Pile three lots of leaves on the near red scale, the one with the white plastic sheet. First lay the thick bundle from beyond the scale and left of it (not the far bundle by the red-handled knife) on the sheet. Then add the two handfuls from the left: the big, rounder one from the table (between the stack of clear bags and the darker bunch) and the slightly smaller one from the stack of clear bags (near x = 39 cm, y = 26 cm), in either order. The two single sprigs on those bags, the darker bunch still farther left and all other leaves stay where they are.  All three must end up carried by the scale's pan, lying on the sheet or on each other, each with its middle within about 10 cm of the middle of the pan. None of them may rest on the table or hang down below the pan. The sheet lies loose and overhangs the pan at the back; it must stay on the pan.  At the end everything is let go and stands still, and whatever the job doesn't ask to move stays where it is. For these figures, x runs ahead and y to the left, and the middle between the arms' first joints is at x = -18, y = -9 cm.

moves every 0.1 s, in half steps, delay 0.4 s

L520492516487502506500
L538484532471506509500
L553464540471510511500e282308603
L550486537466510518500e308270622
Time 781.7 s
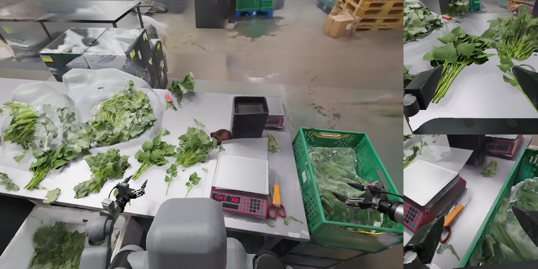C549 R634692342463558573589500545089e612676217 L410728380528526592596502471088e388737228

L551490539466510518500e371286647
L547486543468510516500
L544492549473508513500
L544494553479508512500
L541502546483508510500
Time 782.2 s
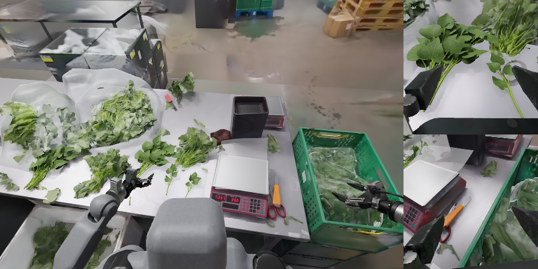C549 R634692342463558573589500545089e612676217 L420724388530550581594500465088e357706249

L539512546491508505500
L543522548494508503500
L545528545494508503500e541416580
L547526545498510500500e545428576
L543530546498508500500
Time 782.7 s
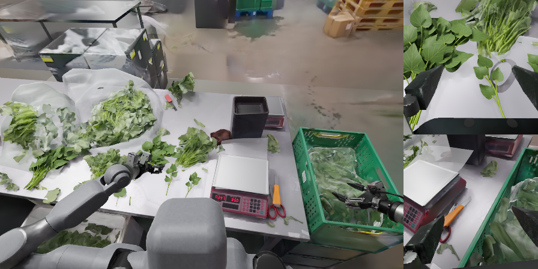C549 R634692342463558573589500545089e612676217 L432723398530568567591501458088e349666280

L541534544498508502500
L547532543500510500500
L547530545500510500500
L543528544500508500500
L527516529
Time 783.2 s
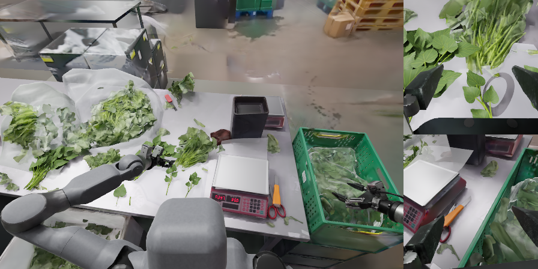C549 R634692342463558573589500545089e612676217 L446729410536570562586500450088e359648302

L521514524500504500500
L525512523
L523512522500504500500
L518510518
L514508517502504500500
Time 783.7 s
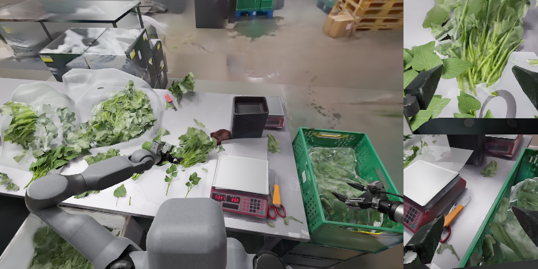C549 R634692342463558573589500545089e612676217 L456735419540570559583500444088e368645316

L513506513
L511506509
L513504509
L513506511500502498500
L509506511
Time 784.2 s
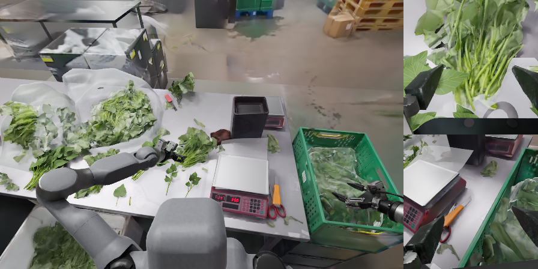C549 R634692342463558573589500545089e612676217 L461738423542570558581501441088e372645322

L505504506
L504500502
hold
hold
L509526509
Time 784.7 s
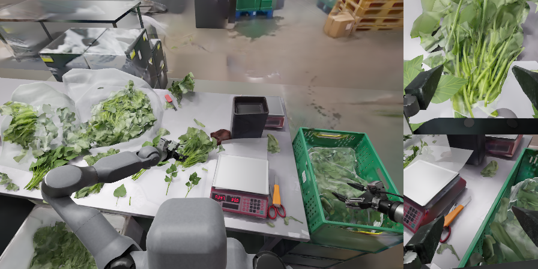C549 R634692342463558573589500545089e612676217 L464739426543570557580500440088e375646325

L518554518
L514560517
L512560517
L514562521
L511552513
L505540509
L503534510
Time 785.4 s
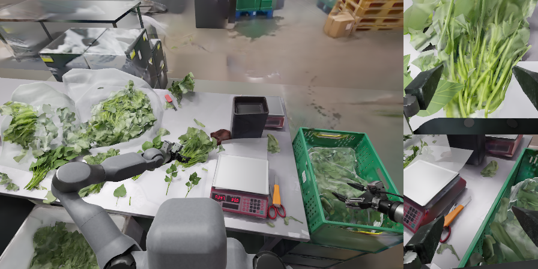C549 R634692342463558573589500545089e612676217 L467748429543569557580500440088e378649331

L503538506
L500534504
L498520502500502502460
L496508500500502502460
L494508499498500502460
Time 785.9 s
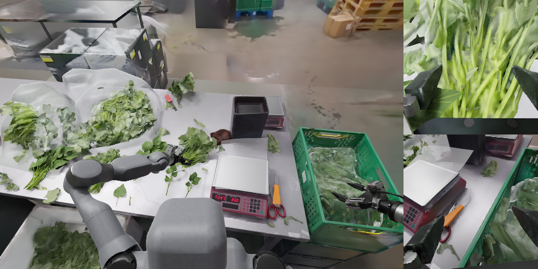C549 R634692342463558573589500545089e612676217 L470760431543569557580500440088e383655337

L496508496498500502460
L496506496498500500460
L498506496498500500460
L498506496498500500460
L498492496
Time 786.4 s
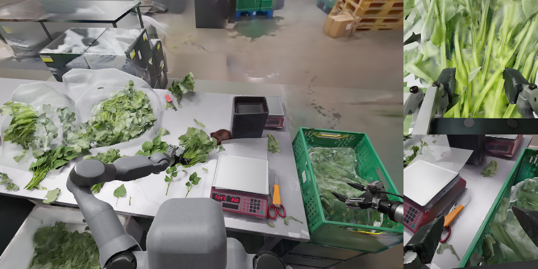C549 R634692342463558573589500545089e612676217 L470762432544569558579501439049e384657338

L498476496
L496438496
L498404498
L489378491508502495490e456464445
L481372478509506495490e442470428
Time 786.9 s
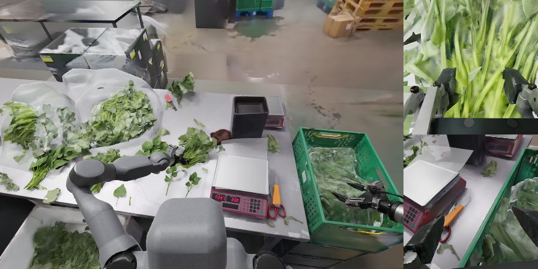C549 R634692342463558573589500545089e612676217 L470762432543570557579500439049e384656338

L472376467508506495490
L474374467509508493490
L472374467509508493490
L468380465509506495490
L486418483508504497490
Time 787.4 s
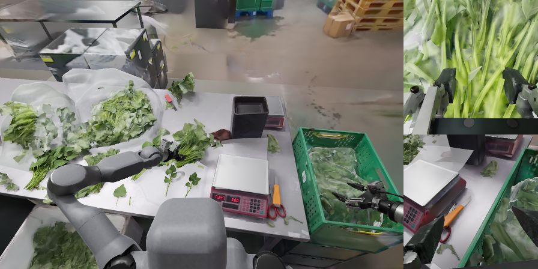C549 R634692342463558573589500545089e612676217 L464742426544571555578500438049e374649326

L500460500506500497490
L506486503
L505484506
L505484506
L505484506
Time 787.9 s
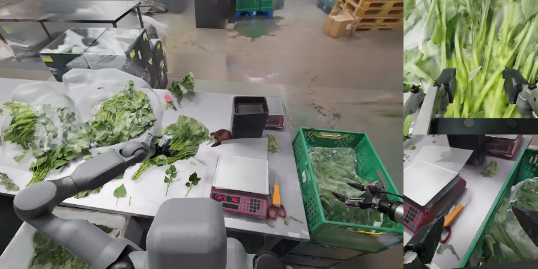C549 R634692342463558573589500545089e612676217 L457720418549567556575500434049e364645309

L503486506
L502490504
L500494502
L500496502
hold
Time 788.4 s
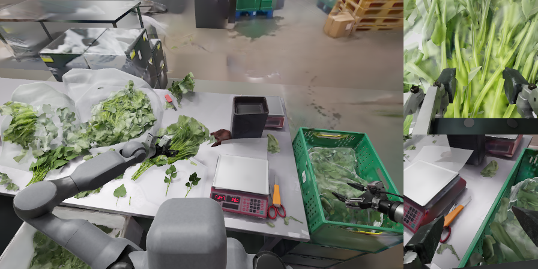C549 R634692342463558573589500545089e612676217 L457719418549567556575500434049e364645309

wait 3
L522494479500504500490
L542490459
L554488446500508500490
L556492441500510500490
L554492444498508502490e516468496
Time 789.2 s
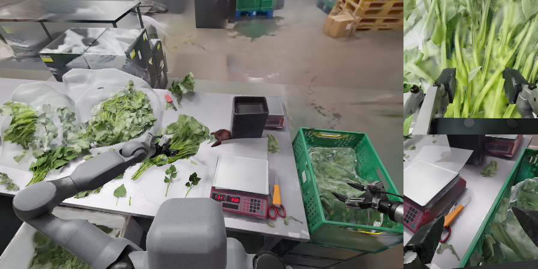C549 R634692342463558573589500545089e612676217 L458718418549566557575500434049e364644309

L556492443498508502490e520462500
L552494446498506504490
L550502444496506504490
L554500444496508504490
L557500449498508502490
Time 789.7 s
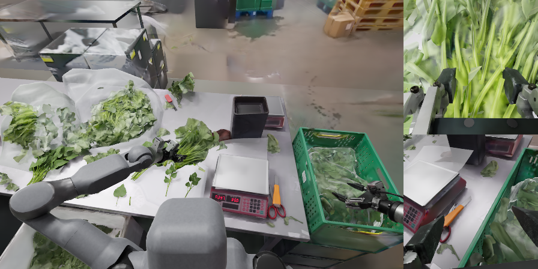C549 R634692342463558573589500545089e612676217 L471715406552566554572500430049e366641308

L559502451498506502490
L559506453498506502490e538464518
L561508453500508502490e540464520
L557508455500506504490
L557508453498506502490
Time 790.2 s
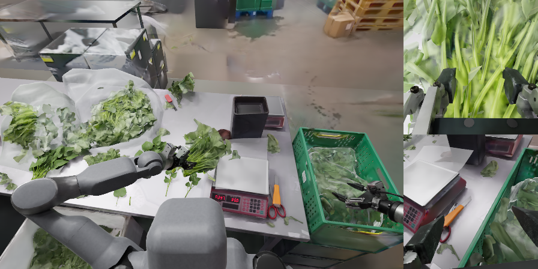C549 R634692342463558573589500545089e612676217 L484714393553568550569500427049e371634310

L559506453498506502490
L557510455
L561508455498506502490
L559508453498508502490
L559508455500506502490
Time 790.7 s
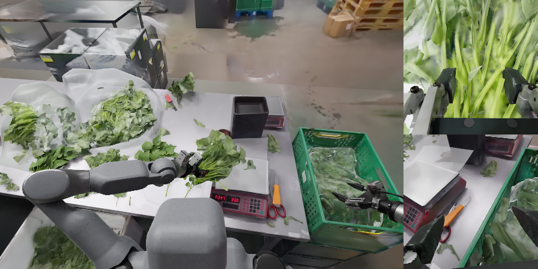C549 R634692342463558573589500545089e612676217 L498715383555569548565500424049e380627315

L559510455500506502490
L558522457498506502490e552498536
L554534464e555506542
L541532473498504500490
L523546489
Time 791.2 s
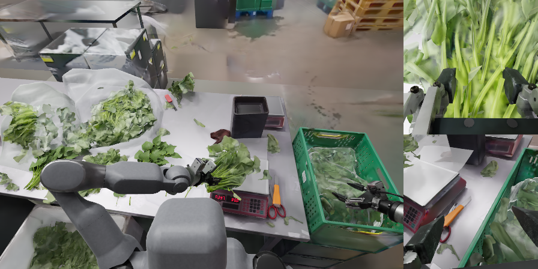C549 R634692342463558573589500545089e612676217 L515716372555570545562501422049e393622322

L511562505
L500564502
L496544498
L496522500498500502527
L496512498498500502527e497512508
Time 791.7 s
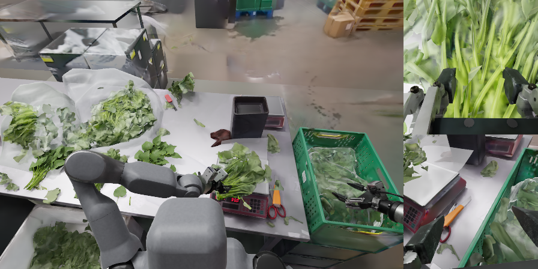C549 R634692342463558573589500545089e612676217 L525724366557570543560501420049e405623331

L498506500500500500524e495510507
L498508496498500500509
L495510494
L495510494
L496508496
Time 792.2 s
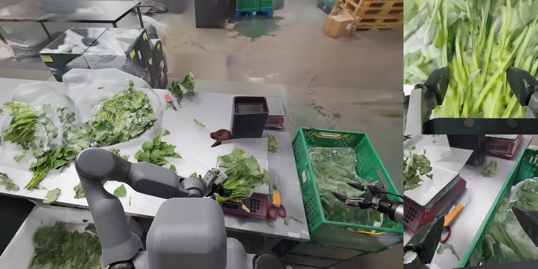C549 R634692342463558573589500545089e612676217 L526730367557570543560501420070e408626335

L498506498
L496468496500500502509
L494432497500500500509
L477414513504500498511
L452428523504498498507
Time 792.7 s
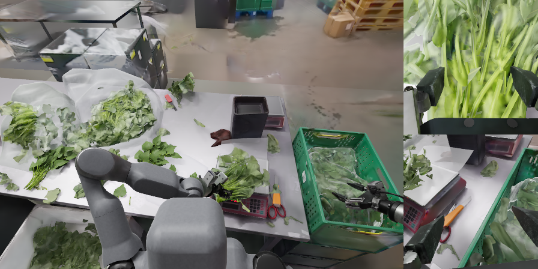C549 R634692342463558573589500545089e612676217 L525731366557571543560500420075e406626335

L439454531
L437478533502496498500
L439490531
L441490529502496498500
L439488531
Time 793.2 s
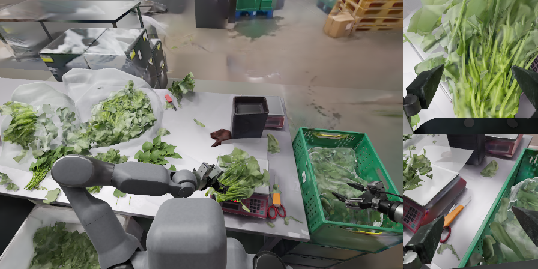C549 R634692342463558573589500545089e612676217 L518717368556571543561500420087e396623325

L443492526
L466494520502498500500
L472492517502496498500
L472492515
L472494515
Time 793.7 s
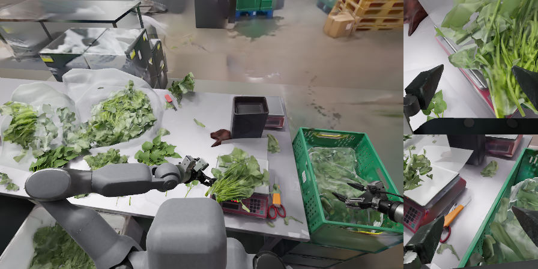C549 R634692342463558573589500545089e612676217 L503714376556569545562500422088e381628317

L477494515
L481494512
L483494512502498500500
L485494510
L487496508
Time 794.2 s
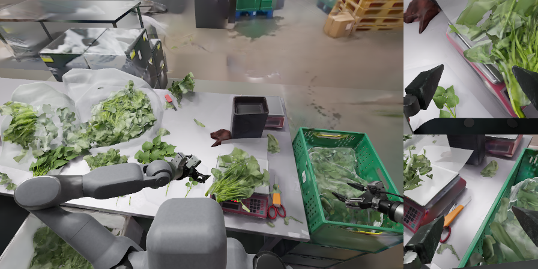C549 R634692342463558573589500545089e612676217 L496713379556569546563500423088e374631312

L487496509
L487496509e500488486
L493494507e503486490
L496496504
hold
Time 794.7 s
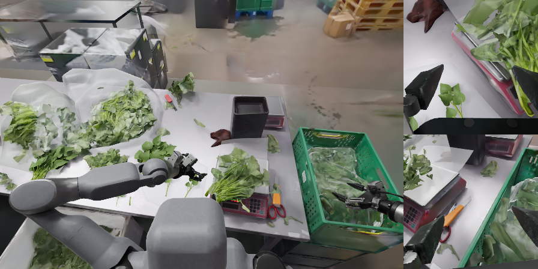C549 R634692342463558573589500545089e612676217 L492712381556568547564500423088e372633309

hold
L497496508500498498500e498500498
L487494530499494492500e496502496
L470492558498488486500e493504491
L443492587498484484500e489506487
L418490610498482480500e486506483
L386488629500478478500e484508482
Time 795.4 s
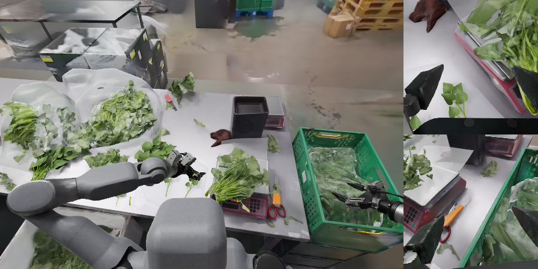C549 R634692342463558573589500545089e612676217 L490712383557568547564499423088e371632308

L348494640504476477500e481510478
L314500635508474479500e479512476
L278510621508474485500e479514474
L251518596511478491500e479516474
L230528566512480499500e479518474
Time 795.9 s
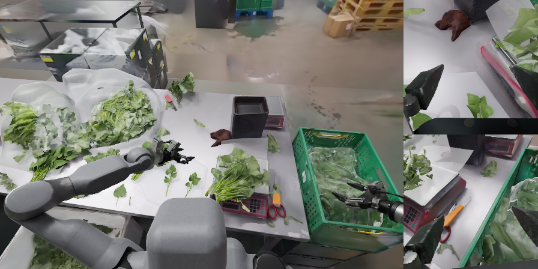C549 R634692342463558573589500545089e612676217 L473709406562558553572486432088e368633304

L217542527511484505500e479518474
L221550487509490511500e481518474
L229560450504492518500e481520474
L249562417500496522500e483518474
L275560392495502525500e485518477
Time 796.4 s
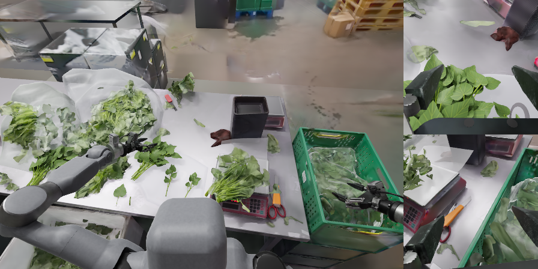C549 R634692342463558573589500545089e612676217 L416714428558546567580483443088e363637298

L299560375491504525500e486518479
L329552370489504523500e488516481
L361546375486506520500e490514485
L393534391486506516500e491514489
L420524416487504513500e493510493
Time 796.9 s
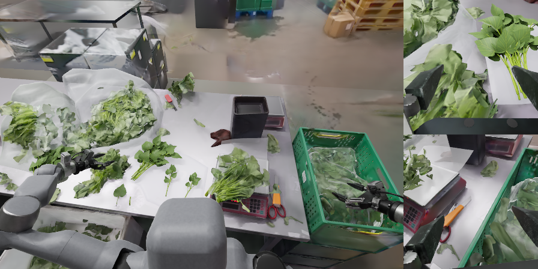C549 R634692342463558573589500545089e612676217 L356729408551554567581496442088e358642292

L454512451493502507500e497506494
L480502482e498504498
L494500497
hold
hold
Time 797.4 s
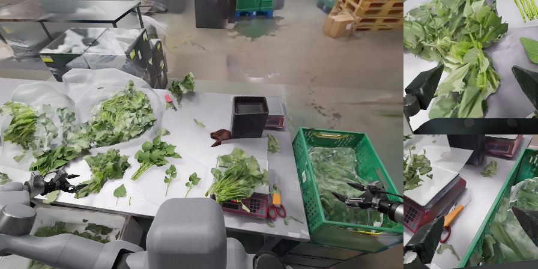C549 R634692342463558573589500545089e612676217 L329739381546568557578500437088e356645289

hold
L509526513
L519552526500502500500
L523558524
L521556526
L519558530
L519550522500502500500
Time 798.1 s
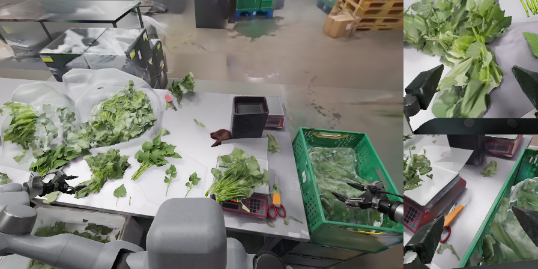C549 R634692342463558573589500545089e612676217 L328742382545569557578500437088e356647290

L511544513
L507542511
L505538508
L502534504
L500518504500500502460
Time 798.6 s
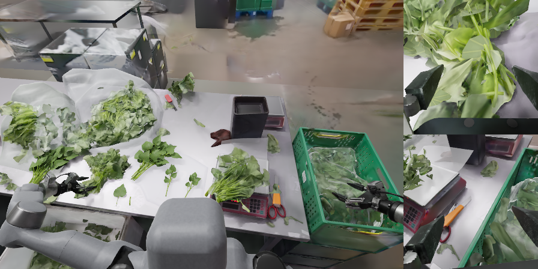C549 R634692342463558573589500545089e612676217 L333756388546569556577500436088e355654296

L500506502500500500460
L502500502500500500460
L502504498500500500460
L502504496498500500460
L502504496498500500460
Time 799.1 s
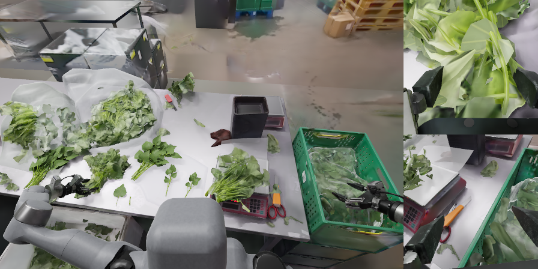C549 R634692342463558573589500545089e612676217 L334763389546568556577500436070e355659299

L502504496498500500460
L502490496
L502474496
L500446500
L501422508
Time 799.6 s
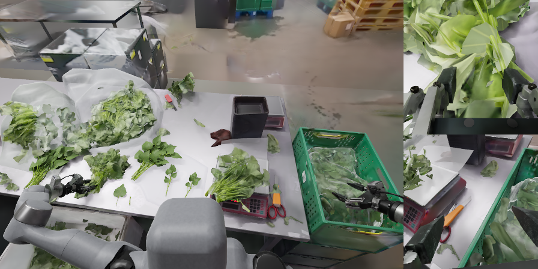C549 R634692342463558573589500545089e612676217 L334762390546568557577501436049e355658299

L509406511506504499490
L519404504508506497490
L524402501508506497490e508454463
L528402499508506497490
L530398503508506497490
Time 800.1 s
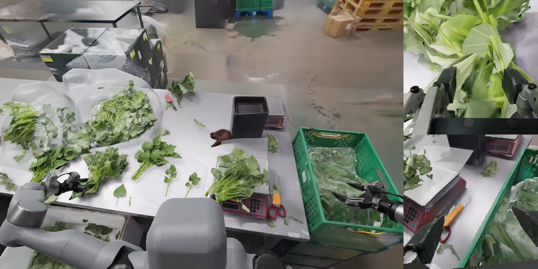C549 R634692342463558573589500545089e612676217 L335753388547569555577499436049e355652295

L528400501508506497490
L516436502506504497490
L505472506
L500492504
L499492506
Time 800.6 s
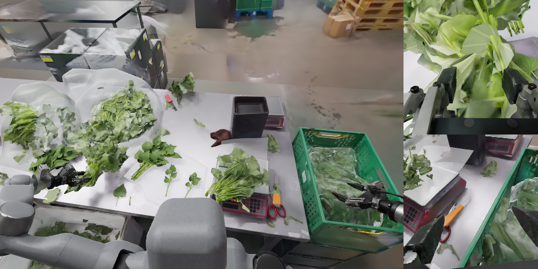C549 R634692342463558573589500545089e612676217 L341731386551566554573499432049e358641288

L499490506
L499490506
L499492506
L500494504
L500494504
hold
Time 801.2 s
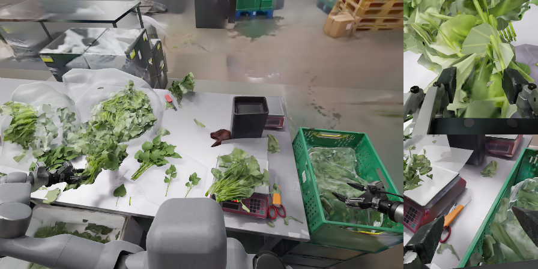C549 R634692342463558573589500545089e612676217 L343727386553565554572499431049e359638286

hold
hold
hold
L528488499
L554476498
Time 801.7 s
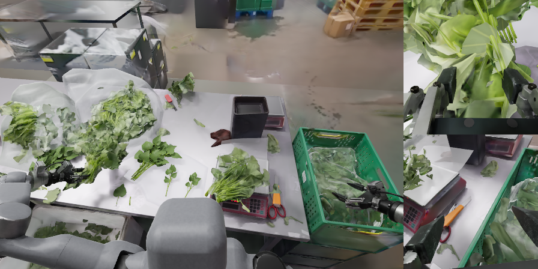C549 R634692342463558573589500545089e612676217 L343726386553565555572500431049e360637286

L572470494500504500490
L547484493
L549488493
L560486493
L576478494500504498490
L550488494
L548494495
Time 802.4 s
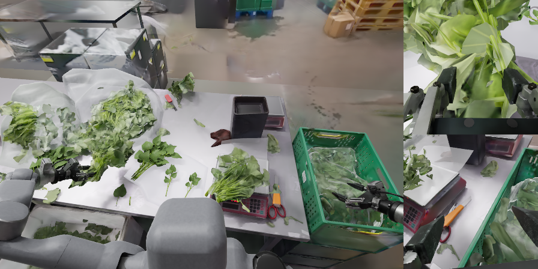C549 R634692342463558573589500545089e612676217 L354720386553565555571501430049e364629283

L560492495498502502490
L578488493
L552494494
L553494492
L562492495498502500490
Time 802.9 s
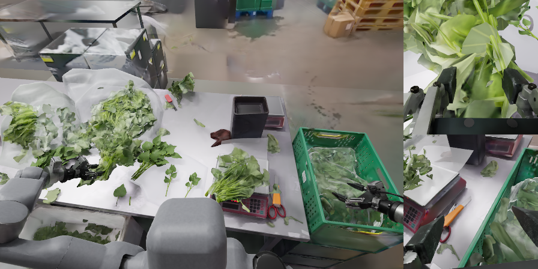C549 R634692342463558573589500545089e612676217 L368717386554565554570501429049e370622280

L576488494
L552494496
L552494494
L562490495498502500490
L578486493
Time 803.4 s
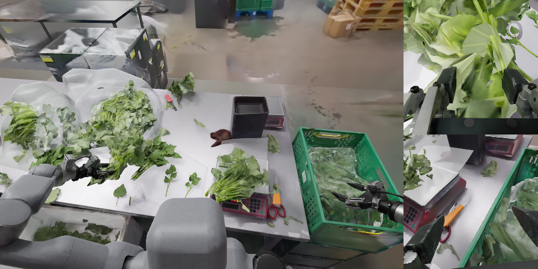C549 R634692342463558573589500545089e612676217 L383714385554566552569501428049e376614278

L552492496
L552494494500504500490
L560492495
L576488494498504500490
L552494494
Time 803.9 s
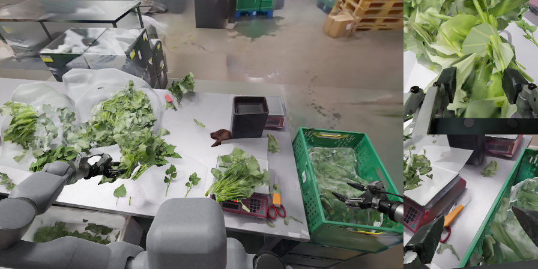C549 R634692342463558573589500545089e612676217 L398711384555566551568500427049e382609277

L550492494
L560490495500502502490
L578488493
L552494494
L549494493498504500490
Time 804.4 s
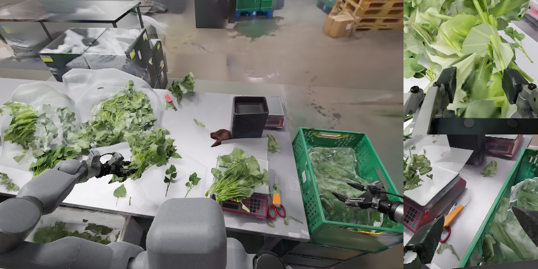C549 R634692342463558573589500545089e612676217 L411709383556567550567500425049e387606275

L560492495
L576488496
L550494494
L547494493498504502490
L560492495
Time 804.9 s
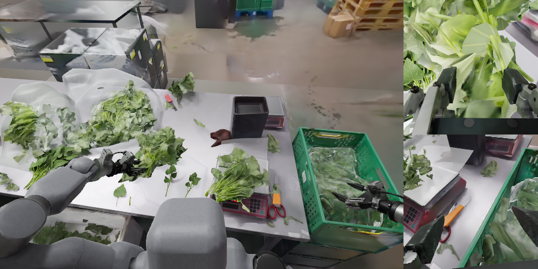C549 R634692342463558573589500545089e612676217 L426706383556567549566500425049e393602274

L576490494500504502490
L549494493
L547494493
L560492493500502502490
L575492488
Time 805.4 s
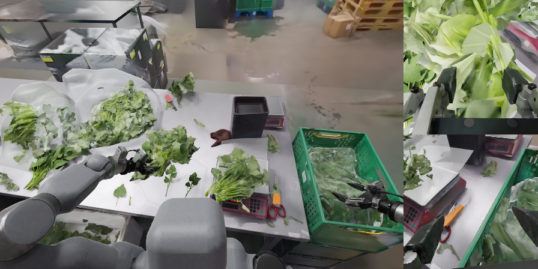C549 R634692342463558573589500545089e612676217 L441704382556568547564500424049e399599274

L547496493
L547498491498504500490
L559496491
L573496488498504502490
L547500489e496502502
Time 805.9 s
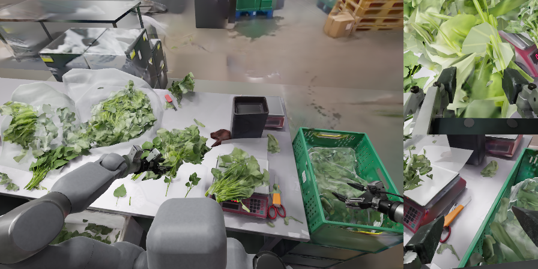C549 R634692342463558573589500545089e612676217 L456702381556568546563501422049e404597273

L547500489e491504505
L561498489500502500490
L575498484
L547500489
L547502487498504502490e489504513
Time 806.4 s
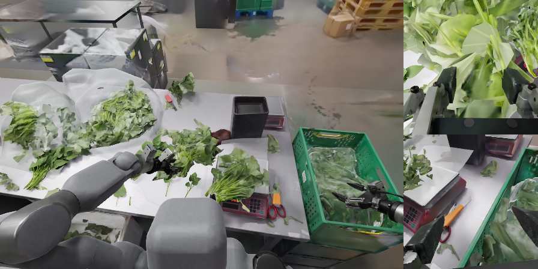C549 R634692342463558573589500545089e612676217 L469700379557569545562500421049e408596274

L557502488e488504519
L575496484
L547500487500504502490
L547504485e498502518
L559502485e495504527
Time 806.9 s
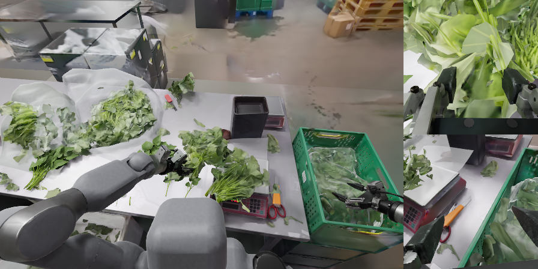C549 R634692342463558573589500545089e612676217 L482700377556570544561501421049e410595276

L574498480498506500490
L547500487
L545500491e493506529
L559500487e492508539
L576498477
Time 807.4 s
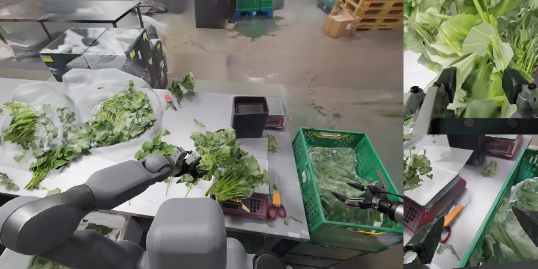C549 R634692342463558573589500545089e612676217 L499699373557570543560500420049e411595281

L549500487
L547500489502504502490e494510541
L559500487e496514553
L576498477498504498490
L549500487
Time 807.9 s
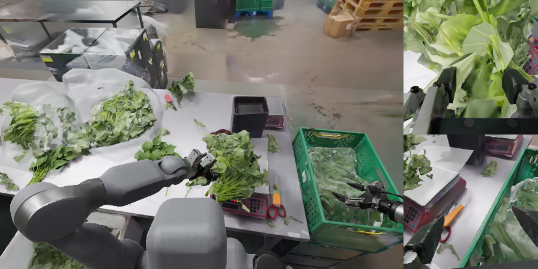C549 R634692342463558573589500545089e612676217 L513699369558571541558500419049e414596288

L546508493e507514547
L555518492500502500490e513520565
L562520481
L540538496
L521558508e512532575
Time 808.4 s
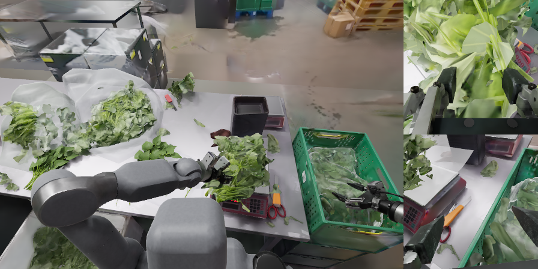C549 R634692342463558573589500545089e612676217 L526700366557571541557501418049e418597296

L505550506e488540576
L504534496
L502524498
L498520500500500502527e489522531
L496510500500500502527e485518526
